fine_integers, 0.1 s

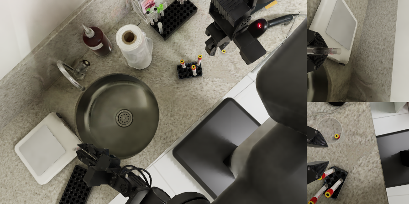R 275 -137 135, 0 0 -100, 16 99 0, 27. L 350 441 92, 87 33 -36, 37 -93 4, 11. Camera 139 145 873, 20 -1 -98, -67 -73 -13
27499,-13715,13529,2560,31278,15,2742,34963,44105,9202,-24002,-4875,-16622,1146

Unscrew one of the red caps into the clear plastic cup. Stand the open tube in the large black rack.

27506,-13690,13511,2567,31277,6,2782,28479,53296,9326,-22169,-7658,-14909,0
